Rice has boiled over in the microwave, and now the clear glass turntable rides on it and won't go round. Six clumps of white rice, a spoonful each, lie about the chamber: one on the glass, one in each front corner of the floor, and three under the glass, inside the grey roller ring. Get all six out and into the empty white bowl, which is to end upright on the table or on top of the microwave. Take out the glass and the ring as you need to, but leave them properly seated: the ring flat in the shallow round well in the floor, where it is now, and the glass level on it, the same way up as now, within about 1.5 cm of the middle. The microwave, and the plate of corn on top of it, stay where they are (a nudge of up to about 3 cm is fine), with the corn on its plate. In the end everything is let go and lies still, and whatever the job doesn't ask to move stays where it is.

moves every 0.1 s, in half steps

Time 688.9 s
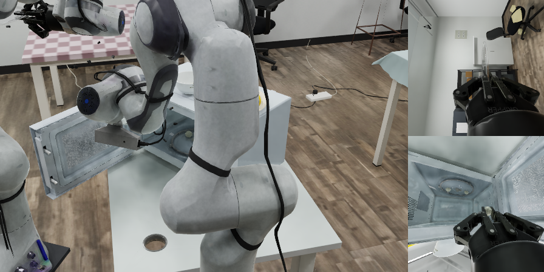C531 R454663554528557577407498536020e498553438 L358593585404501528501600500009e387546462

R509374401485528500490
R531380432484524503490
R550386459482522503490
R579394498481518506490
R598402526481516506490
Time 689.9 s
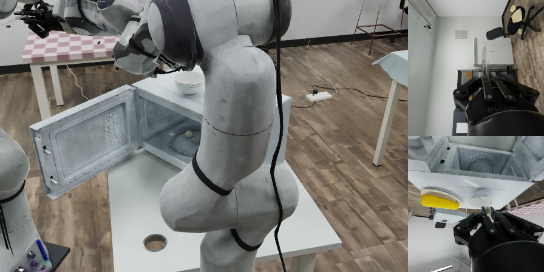C531 R484621554540573555419500559019e507545414 L358593585404501528501600500009e387546462

R568452556481514512490
R537510545483514512490
R513554542483512512490
R497574537484510509490
R492576534487508506490
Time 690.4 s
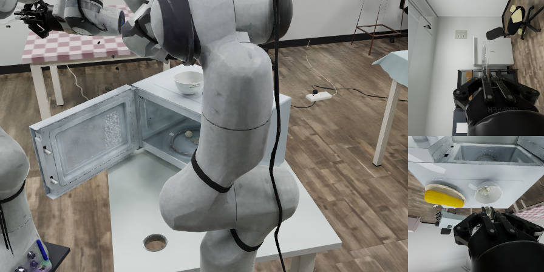C531 R492622558540579546424500565019e508546418 L358593585404501528501600500009e387546462

R491566532491506505490
R492554528494504506490
R493544525495504506490
R493534525
R495530525
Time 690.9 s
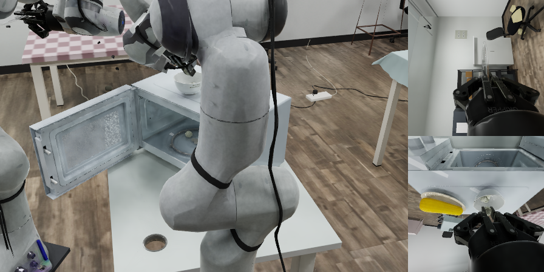C531 R491630559540581542426502567019e507547423 L358593585404501528501600500009e387546462

R495524525
R495524525
R498526526
R498528526
R500530525
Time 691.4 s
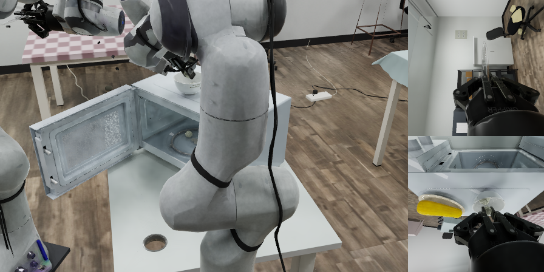C531 R491633560540582542426501568019e507547425 L358593585404501528501600500009e387546462

R499524523500500500518
R498518521500500500518
R498514521502498499518
R498510521502498499510
R498510521
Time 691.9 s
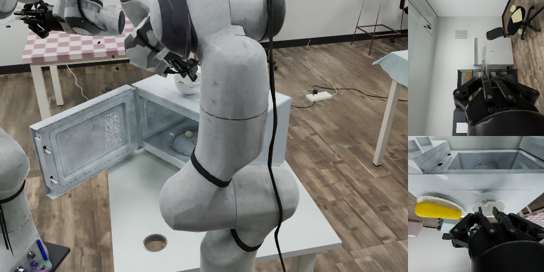C531 R491634560539582541427501568037e507547426 L358593585404501528501600500009e387546462

R500510521
R500510519
R499508517
R498502513
R496498508
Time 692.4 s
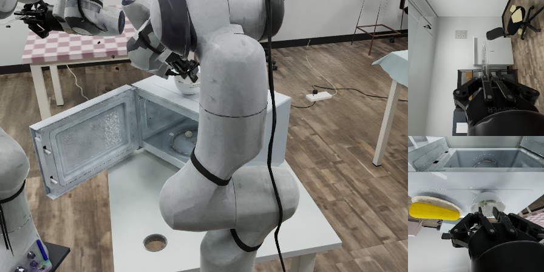C531 R491636563539582542426501567037e506548428 L358593585404501528501600500009e387546462

R497496503
R497496499
R499498496
R501498496
R503498495
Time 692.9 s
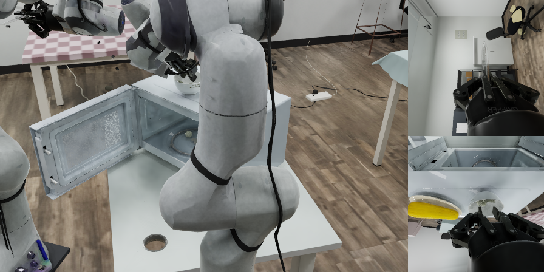C531 R491636563539582542426501567037e506548429 L358593585404501528501600500009e387546462

R503498495
R503498495
R503498495
R503498495
R503498495
R503498495
R501498496
R501498496
R501498496
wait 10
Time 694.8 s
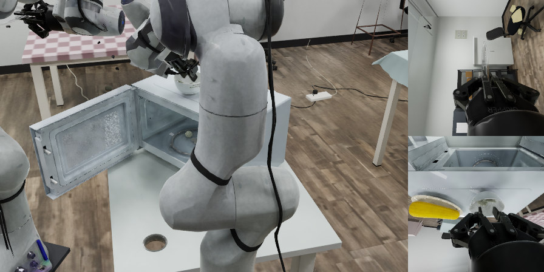C531 R491636563540582542426501567037e506548428 L358593585404501528501600500009e387546462

hold
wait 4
R497492499
R496482495
R491458484
R487438473
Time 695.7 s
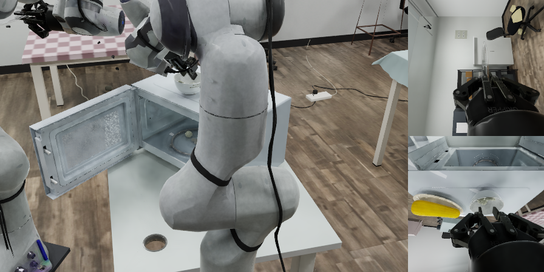C531 R491633562540581543426500568037e506548426 L358593585404501528501600500009e387546462

R471438453501500497500
R454446439503498497500
R436478430505496494500
R429506426508498493500
R435522432510498491500
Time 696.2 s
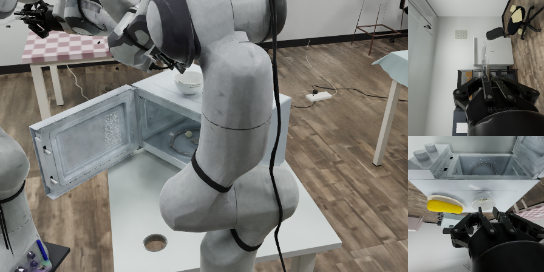C531 R483625553542578547425500567037e506546417 L358593585404501528501600500009e387546462

R442542443513498488500
R449552451516498484500
R456554461516498484500
R465566469518500484500
R471576480518502484500
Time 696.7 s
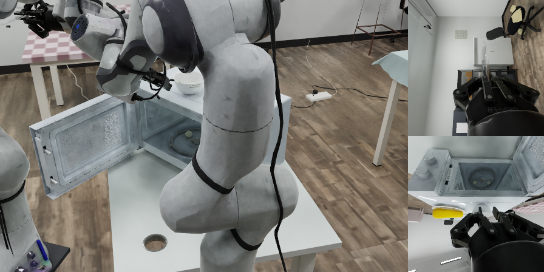C531 R473634542549566557425500566037e504546415 L358593585404501528501600500009e387546462

R473588487519502481500
R471600494517502482500
R468606497517502482500
R468608499517502482500
R472582505511502488500
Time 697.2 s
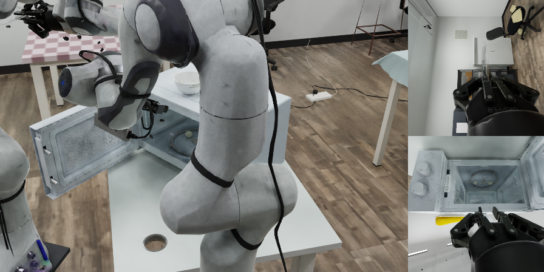C531 R470650538557551564425500567037e499548424 L358593585404501528501600500009e387546462

R477584507511502488500
R483584512514504485500
R485584513514504485500
R499590523511504488500
R514592538508504491500
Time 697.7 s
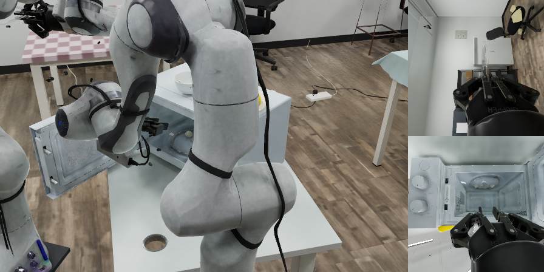C531 R471664538562539568426500567037e494553436 L358593585404501528501600500009e387546462

R524578545504506492500
R540570555501506496500
R550562560499506498500
R558560564499506498500
R543550551
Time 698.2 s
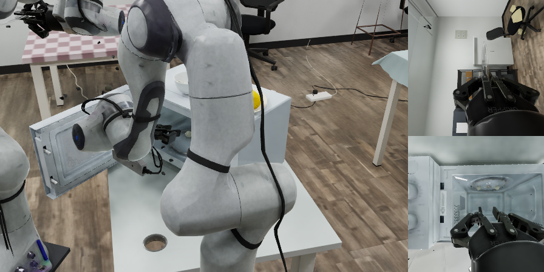C531 R480673545565535567428500570037e493558446 L358593585404501528501600500009e387546462

R543554551496506501500
R546558553497504503500
R551564557497504503500
R543558550495504504500
R540558546494504502500
